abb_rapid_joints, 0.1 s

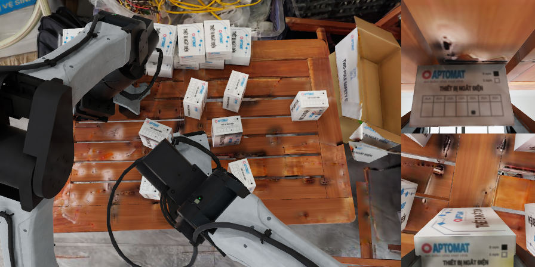R joints 53 91 55 -40 11 33, 219 4 54, 30 8 -95, 31 -95 2, 50. L joints -12 129 94 -73 -39 64, 372 261 33, -11 67 -74, -99 -14 1, 63. Camera 100 -15 703, 32 3 -95, 10 -99 0
T_ROB_R: MoveAbsJ [52.7,90.8,55.4,-39.9,11.1,33.0], vmax, fine, tool0;
T_ROB_R: g_MoveTo 50.4;
T_ROB_L: MoveAbsJ [-11.8,129.1,93.6,-72.6,-39.1,63.8], vmax, fine, tool0;
T_ROB_L: g_MoveTo 63.2;

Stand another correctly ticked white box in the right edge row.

T_ROB_R: MoveAbsJ [52.7,90.8,55.4,-39.9,11.0,33.0], vmax, fine, tool0;
T_ROB_R: g_MoveTo 8.4;
T_ROB_L: MoveAbsJ [-11.9,129.5,93.7,-72.9,-37.7,64.4], vmax, fine, tool0;
T_ROB_L: g_MoveTo 64.5;
